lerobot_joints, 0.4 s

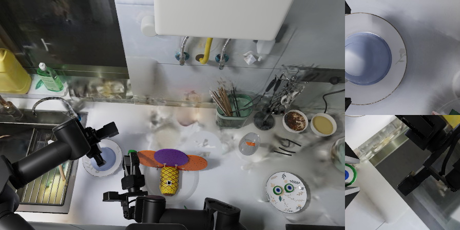R joints -37 -9 86 -107 -12 55 -69, 410 133 158, 97 21 10, 6 -66 75, 35. L joints -84 58 -91 -107 47 72 -35, 448 276 81, 7 -12 -99, -87 -50 0, 107. Camera 52 -26 1252, 45 0 -89, 5 -100 2
{"right_j1.pos": -36.8, "right_j2.pos": -8.8, "right_j3.pos": 85.8, "right_j4.pos": -107.3, "right_j5.pos": -11.6, "right_j6.pos": 54.8, "right_j7.pos": -69.0, "right_grip.pos": 33, "left_j1.pos": -83.9, "left_j2.pos": 58.1, "left_j3.pos": -90.5, "left_j4.pos": -107.2, "left_j5.pos": 46.6, "left_j6.pos": 71.6, "left_j7.pos": -34.8, "left_grip.pos": 100}

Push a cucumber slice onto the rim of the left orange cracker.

{"right_j1.pos": -37.8, "right_j2.pos": -9.1, "right_j3.pos": 85.3, "right_j4.pos": -105.3, "right_j5.pos": -11.7, "right_j6.pos": 52.8, "right_j7.pos": -67.8, "right_grip.pos": 0, "left_j1.pos": -83.9, "left_j2.pos": 58.1, "left_j3.pos": -90.5, "left_j4.pos": -107.2, "left_j5.pos": 46.6, "left_j6.pos": 71.6, "left_j7.pos": -34.8, "left_grip.pos": 100}
